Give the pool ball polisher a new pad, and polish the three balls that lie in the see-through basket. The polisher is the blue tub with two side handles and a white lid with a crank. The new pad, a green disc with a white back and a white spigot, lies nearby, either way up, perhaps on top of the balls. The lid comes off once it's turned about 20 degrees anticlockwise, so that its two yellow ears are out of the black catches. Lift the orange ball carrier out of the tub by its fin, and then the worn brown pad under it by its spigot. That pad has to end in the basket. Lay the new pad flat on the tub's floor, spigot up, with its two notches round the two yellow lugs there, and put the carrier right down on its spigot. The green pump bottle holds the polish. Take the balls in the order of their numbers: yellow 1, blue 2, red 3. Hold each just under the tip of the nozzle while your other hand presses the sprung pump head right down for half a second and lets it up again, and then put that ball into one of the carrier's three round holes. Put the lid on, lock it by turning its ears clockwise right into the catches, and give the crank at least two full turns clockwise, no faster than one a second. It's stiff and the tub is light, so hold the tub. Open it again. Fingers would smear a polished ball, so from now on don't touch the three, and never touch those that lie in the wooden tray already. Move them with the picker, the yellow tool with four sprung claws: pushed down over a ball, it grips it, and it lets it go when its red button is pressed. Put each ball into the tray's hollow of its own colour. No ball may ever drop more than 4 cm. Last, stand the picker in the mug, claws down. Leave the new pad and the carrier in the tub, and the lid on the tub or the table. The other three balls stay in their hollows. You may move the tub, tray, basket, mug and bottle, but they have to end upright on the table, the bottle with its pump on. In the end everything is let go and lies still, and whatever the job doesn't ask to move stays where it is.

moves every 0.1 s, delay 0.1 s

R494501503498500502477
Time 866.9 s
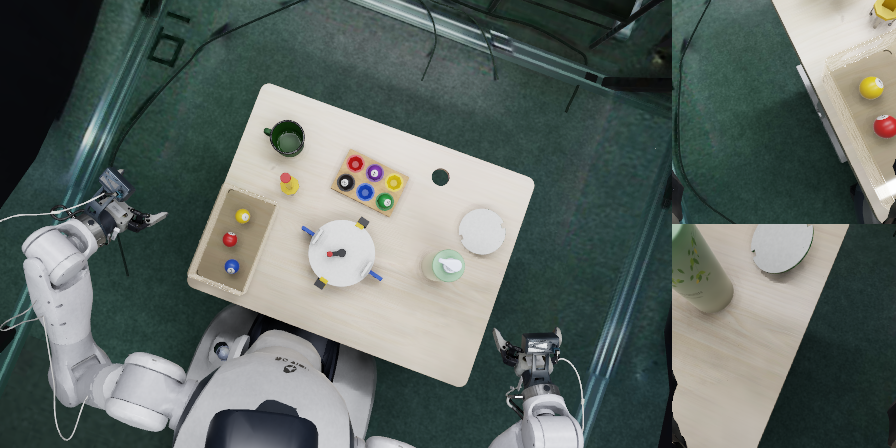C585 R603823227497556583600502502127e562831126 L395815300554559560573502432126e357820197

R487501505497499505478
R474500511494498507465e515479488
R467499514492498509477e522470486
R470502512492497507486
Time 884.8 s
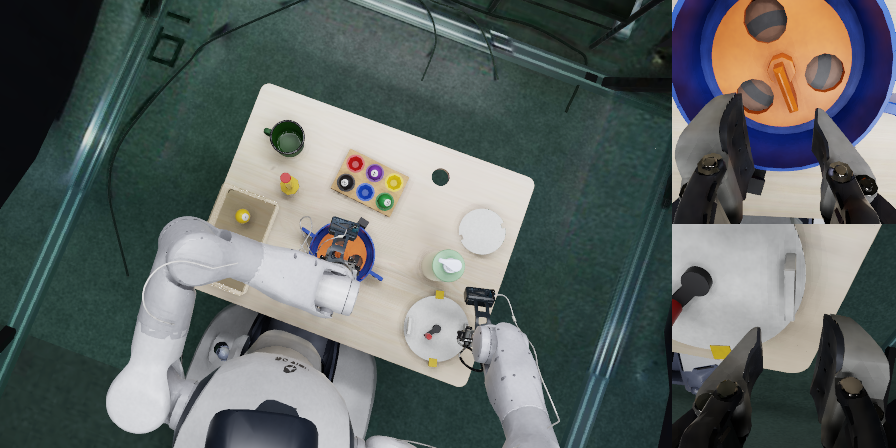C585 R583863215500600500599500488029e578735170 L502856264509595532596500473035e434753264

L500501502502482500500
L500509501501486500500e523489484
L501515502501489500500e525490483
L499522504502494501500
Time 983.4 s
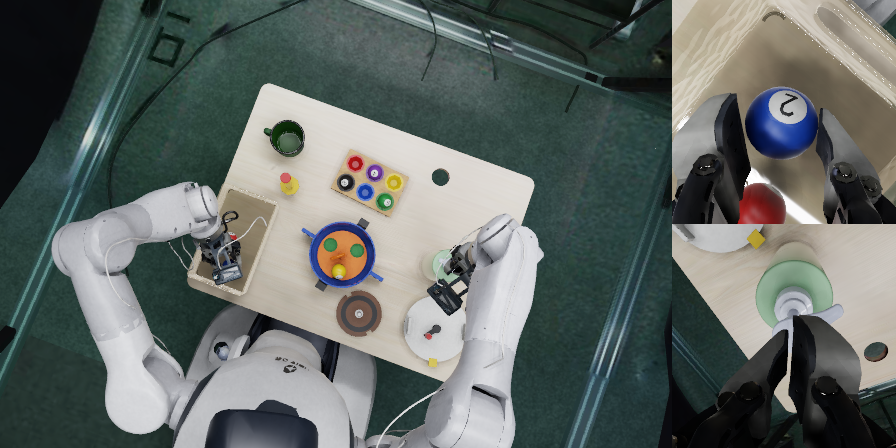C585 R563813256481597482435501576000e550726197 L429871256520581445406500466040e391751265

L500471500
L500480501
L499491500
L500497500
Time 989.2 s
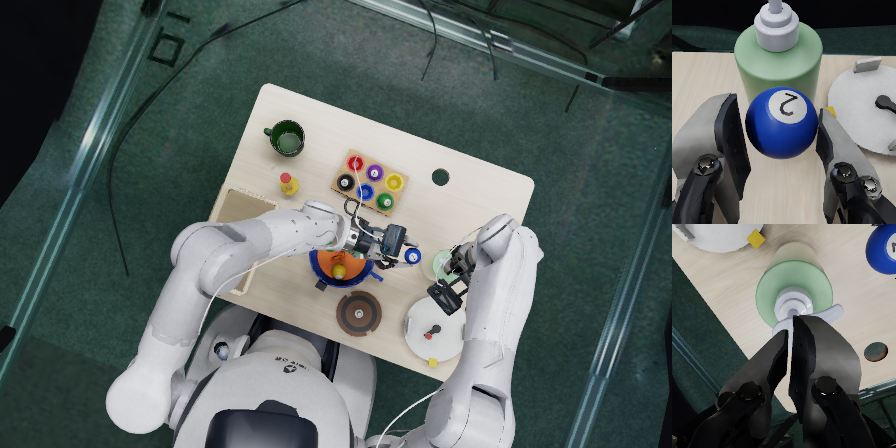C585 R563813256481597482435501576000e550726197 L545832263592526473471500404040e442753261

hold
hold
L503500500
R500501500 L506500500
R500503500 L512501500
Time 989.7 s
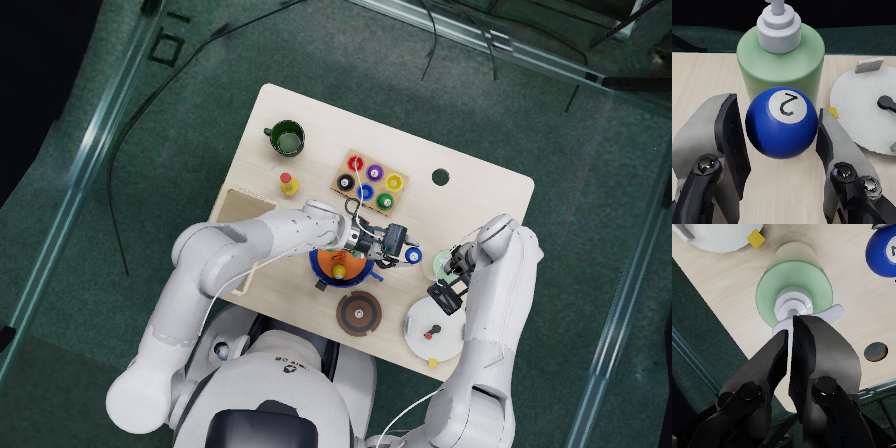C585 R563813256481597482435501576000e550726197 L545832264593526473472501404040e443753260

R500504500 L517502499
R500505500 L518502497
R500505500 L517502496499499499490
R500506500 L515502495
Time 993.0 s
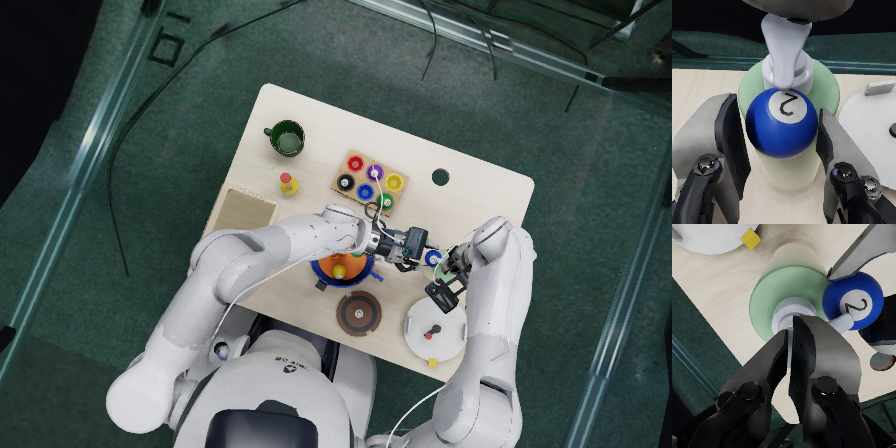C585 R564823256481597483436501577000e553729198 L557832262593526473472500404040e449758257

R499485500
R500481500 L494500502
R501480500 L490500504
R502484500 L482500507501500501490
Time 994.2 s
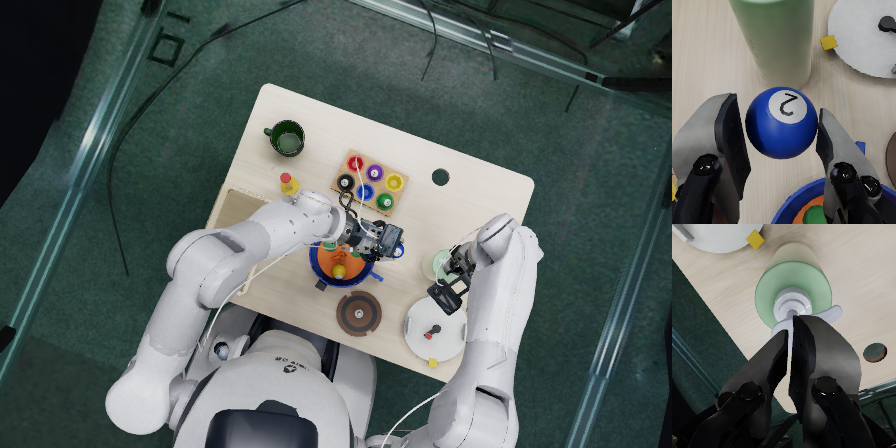C585 R563813256481597482435501576000e551726196 L533837267580553471463507408040e443743256

L468514506510507516490e494485495
L470512506510506515490
L470512505510507515490
L469514504510507516490
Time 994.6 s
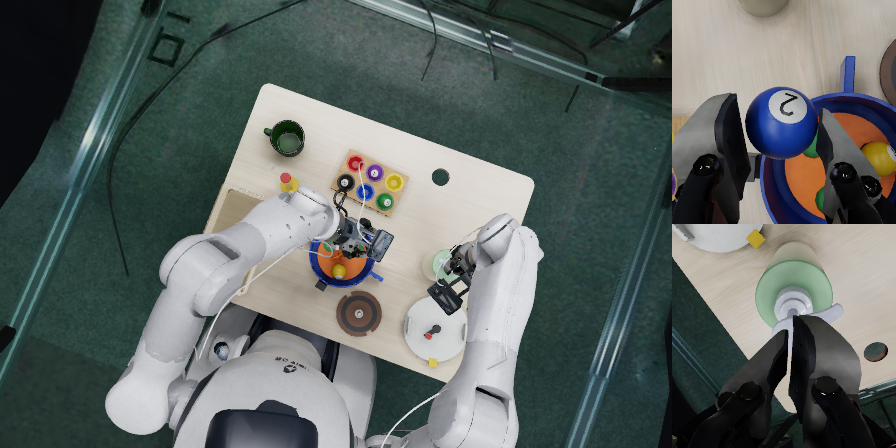C585 R563813256481597482435501576000e551726196 L520844269563573473452509413040e443737253

L470514505510507516490e500492494
L472514505510508516490e499494496
L475512503509507515490
L477513503510507515490
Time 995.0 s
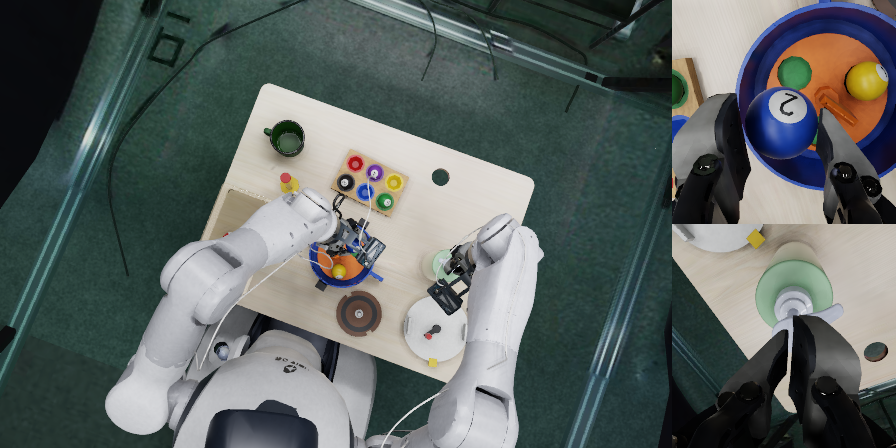C585 R563813256481597482435501576000e551726196 L508850270541589479441508420040e444734250

L477512503510507514490e504498496
L484507503506505509490e495500503
L490505500504504507490
L489508501505505508490
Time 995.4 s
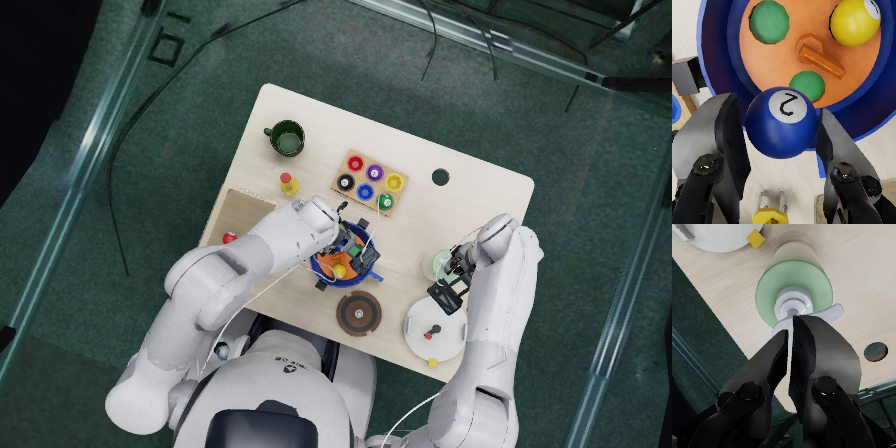C585 R563813256481597482435501576000e551726196 L501854271524596487433506426040e446733248

L489507501506505509490e501503501
L492503503505503506490e495502506
L497503500503503504490
L495504500503503505490
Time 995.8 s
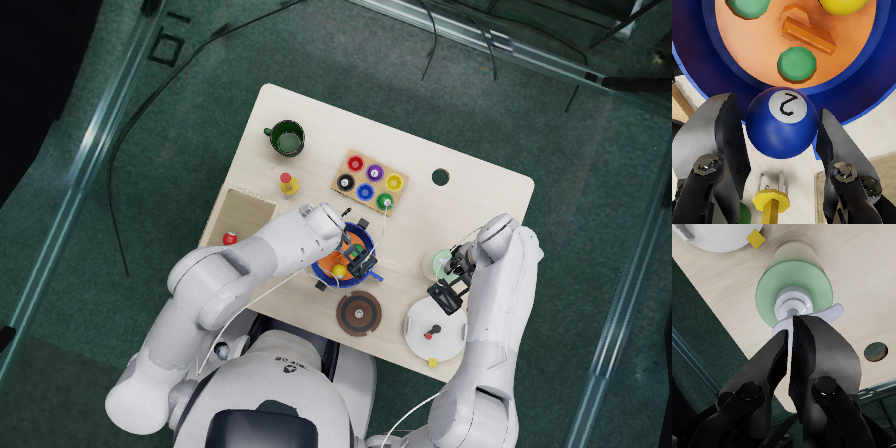C585 R563813256481597482435501576000e551726196 L497857272513599493428504430040e447734248

L495504500503503506490
L495503501503503505490e496505506
L496503502504503504490e493505509
L499502499
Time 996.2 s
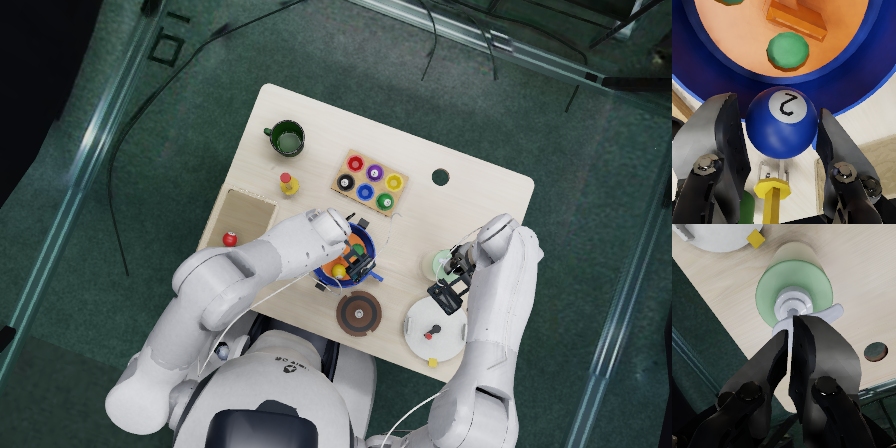C585 R563813256481597482435501576000e551726196 L495858272505600497425502434040e448735248

L499502498501502503490
L497503501503502505490
L498502501502502503490e499505504
Le494503507
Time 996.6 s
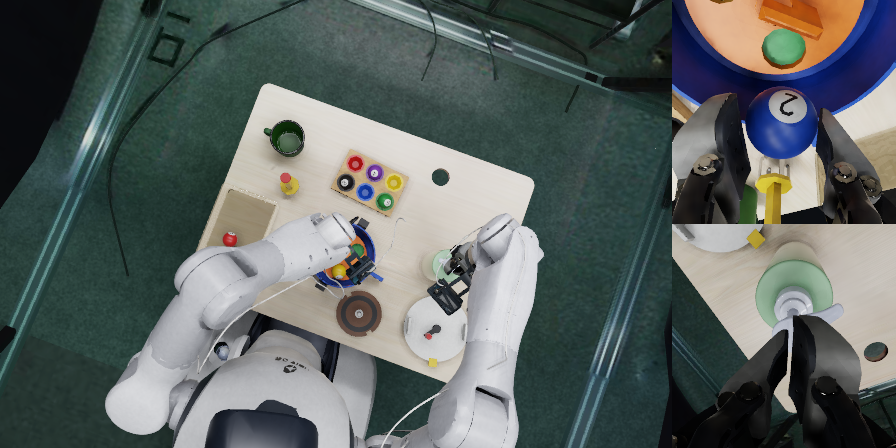C585 R563813256481597482435501576000e551726196 L494859272501600500424500435040e449736248

hold
hold
hold
hold
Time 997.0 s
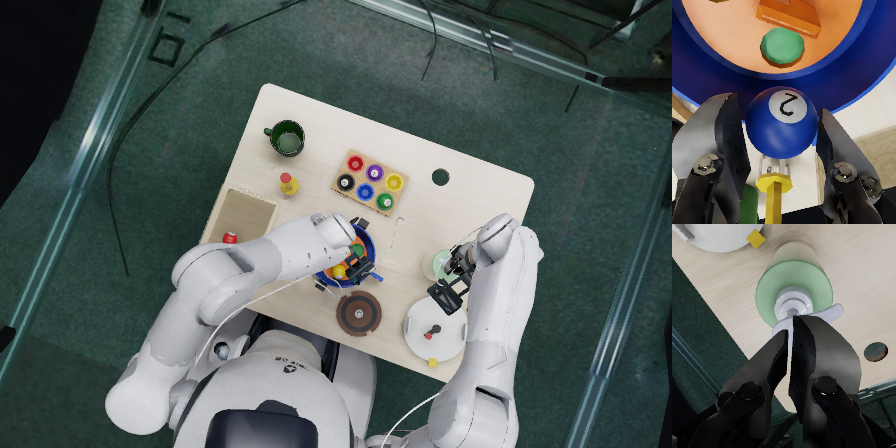C585 R563813256481597482435501576000e551726196 L494859272500600500423500436040e447737250

L500505500
L501510500
L501520499
L500528499e499524514
L499531498e497528516
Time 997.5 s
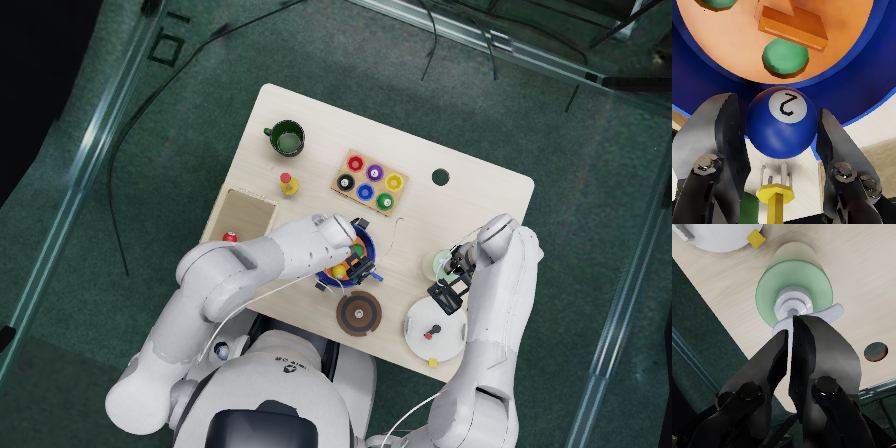C585 R563813256481597482435501576000e551726196 L494865272500600501423500436040e448741252

L501531497
L502525498
L500521499
L500513500
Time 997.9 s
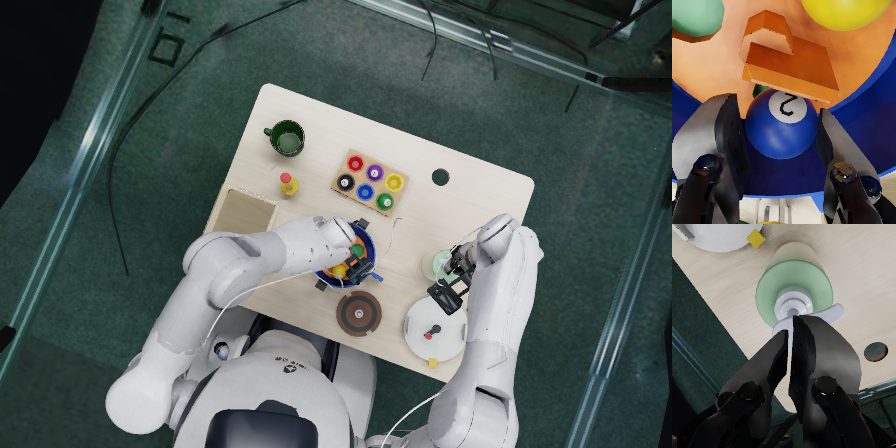C585 R563813256481597482435501576000e551726196 L494875272500600500423500436040e448750256

L500508500
L500504500500500500514
L500502500500500500510
L500501500500500500509
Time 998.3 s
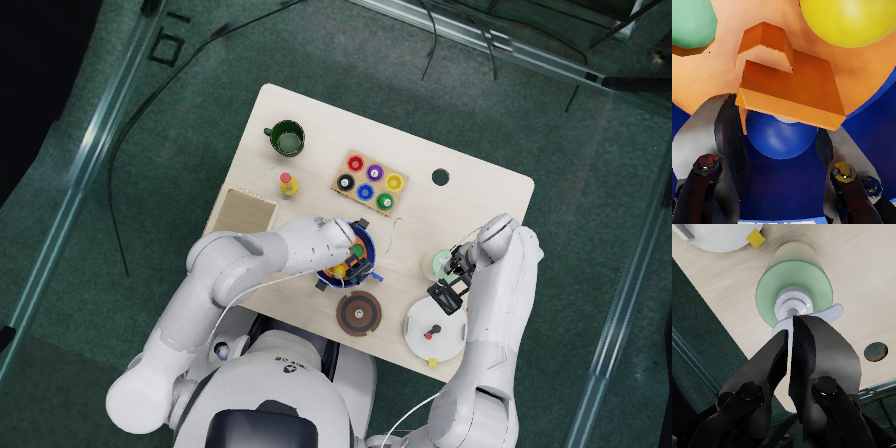C585 R563813256481597482435501576000e551726196 L494878272500600500423500436044e449753256

hold
hold
hold
L500496500
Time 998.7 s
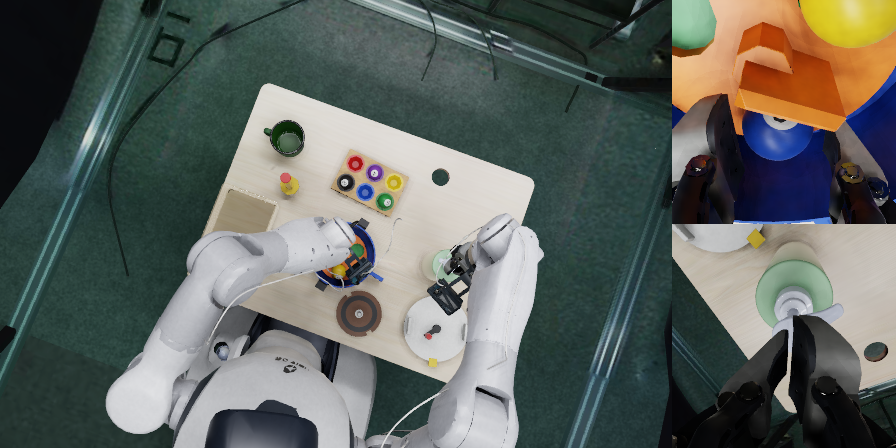C585 R563813256481597482435501576000e551726196 L494878272500600500423500436049e449752256

L500493500
L501482500e491488502
L501473501e488482501
L502466501
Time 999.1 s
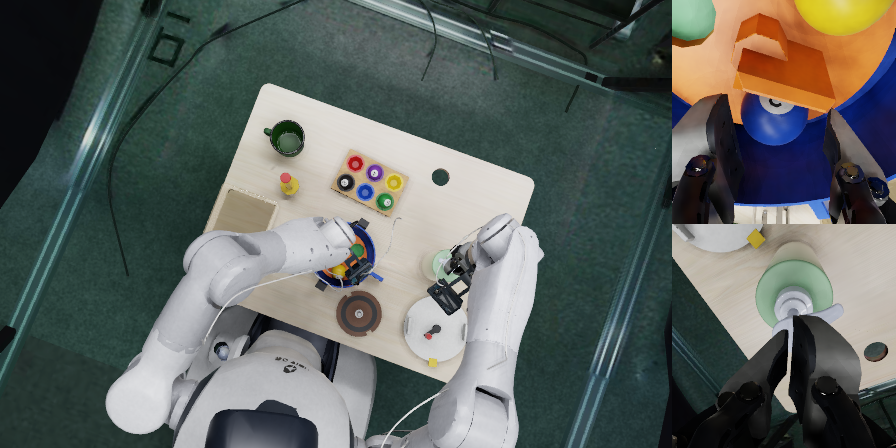C585 R563813256481597482435501576000e551726196 L494874271499600500423499436049e448750256

L501463501
L501470501
L501479501
L500490500
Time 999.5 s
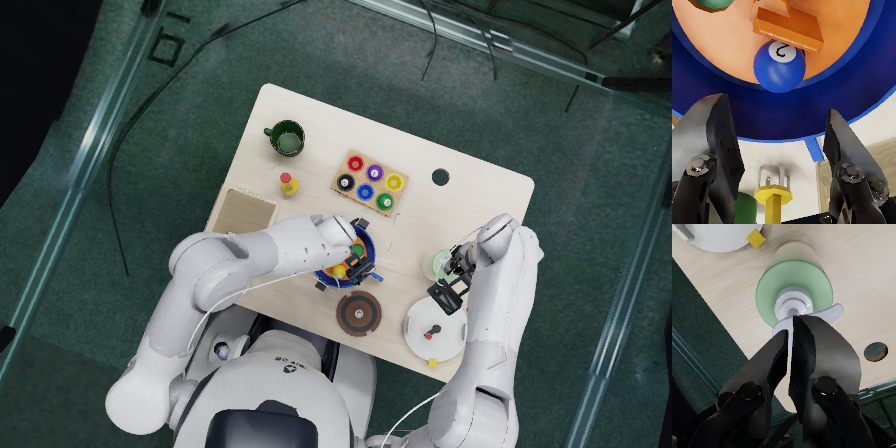C585 R563813256481597482435501576000e551726196 L494863272500600500423500436049e444742255

L501495501e495499503
Le496501503
hold
hold
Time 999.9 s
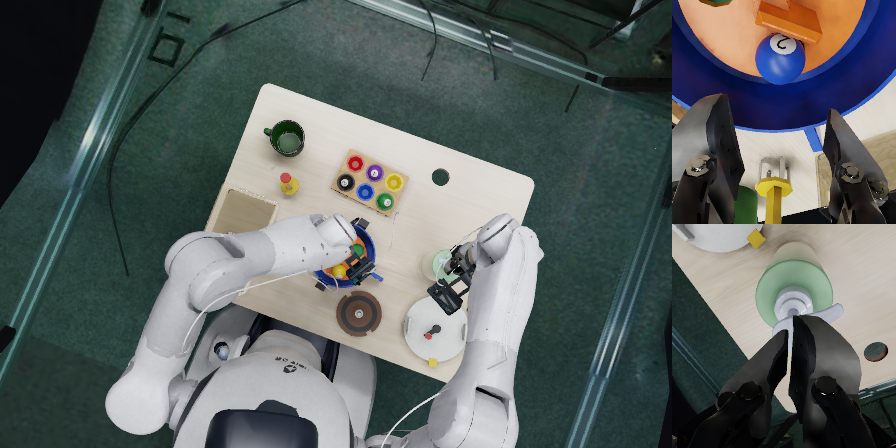C585 R563813256481597482435501576000e551726196 L494861272500600500423500436049e443741255

hold
L494494500499499500505
L488489501498498499505
L475479502498496499505
L463473503497495499500
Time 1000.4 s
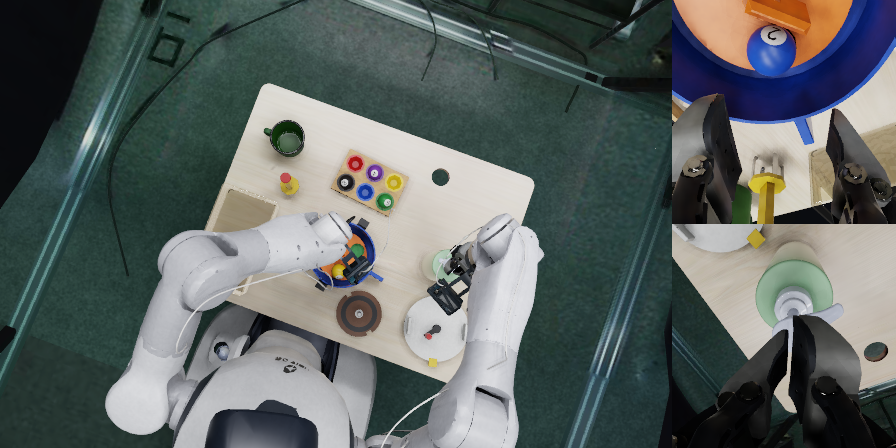C585 R563813256481597482435501576000e551726196 L491858272500600498424499435053e439738256

L460477504497496498500
L462484504498496498500
L463487501498496499500
L477491501
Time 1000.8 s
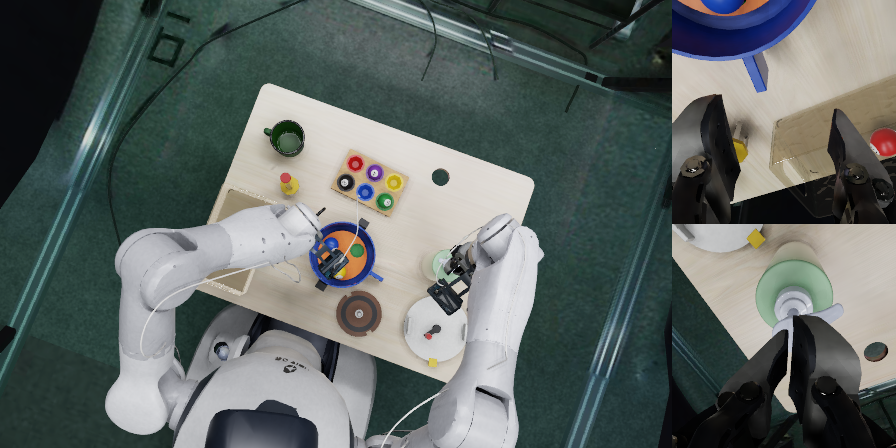C585 R563813256481597482435501576000e551726196 L476850273503600494428498430055e425730256

L477495501499497499500
L469496501499496498500
L461496503498495498500e459496500
L476497501499497499500e473499500
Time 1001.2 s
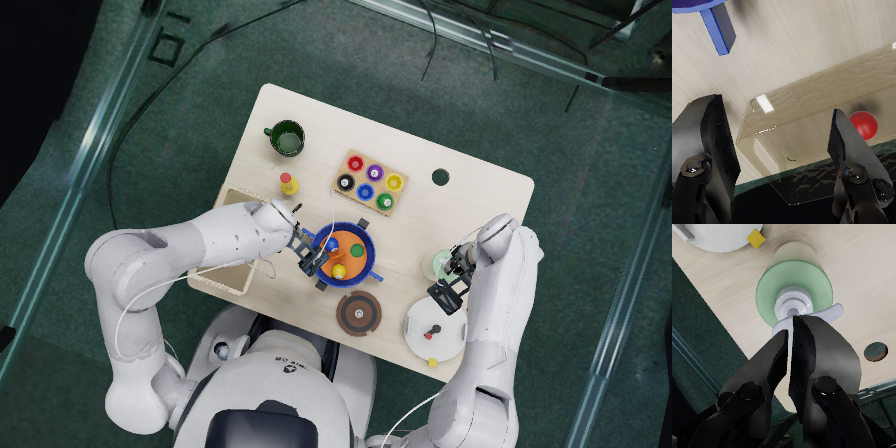C585 R563813256481597482435501576000e551726196 L465848274505600493431498427055e414727256

L477500500499497499500
L470502501499496498500
L462504502498494498500
L476502500498496499500
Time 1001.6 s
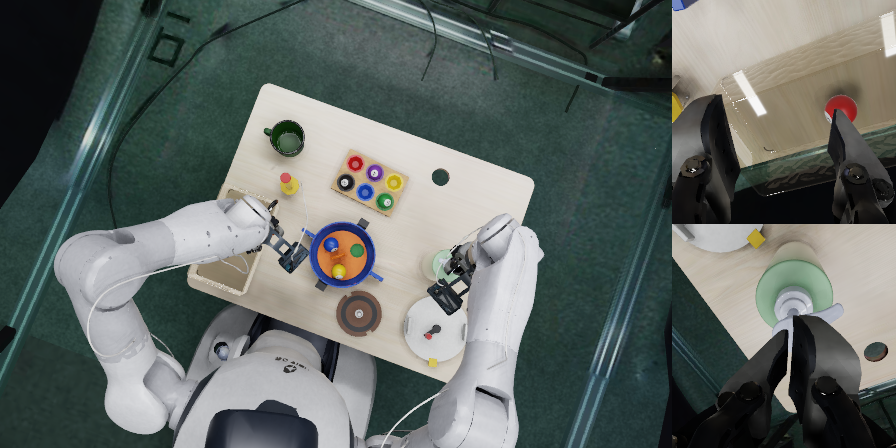C585 R563813256481597482435501576000e551726196 L456848274507599492434499425055e404727256

L477505500499496498500
L471508501499496497500
L464511500498494498500
L478506500499496499500
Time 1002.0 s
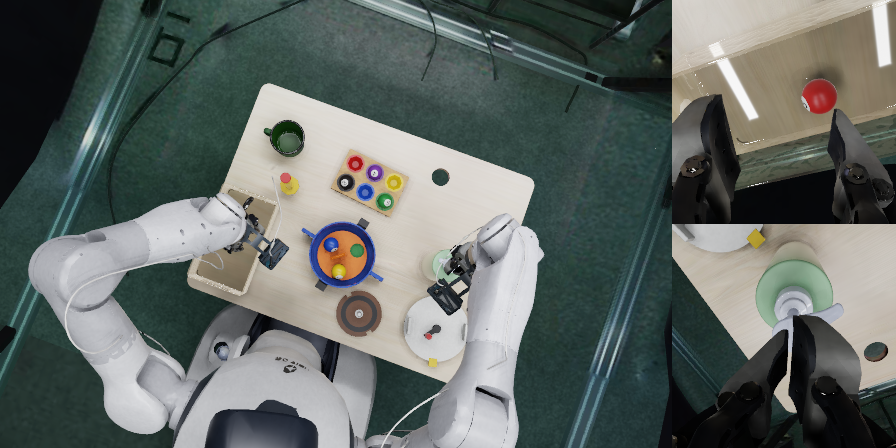C585 R563813256481597482435501576000e551726196 L442851275511599490439499421055e392729255

L482507500499496498500
L483509501499495497500
L480511500499495498500
L485509499499496499500
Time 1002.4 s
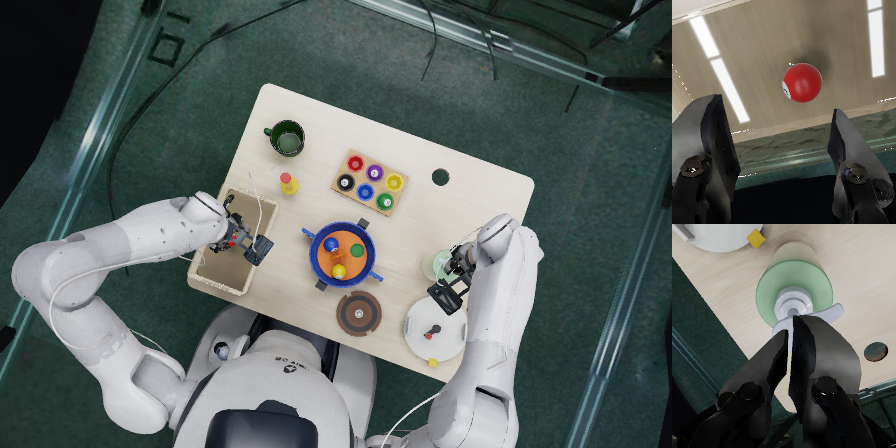C585 R563813256481597482435501576000e551726196 L435855275514599490444500417055e384732254

L488507498499497499500
L491505499499498499500e487507498
L493505499499498499500e488507498
L495505500500498499500
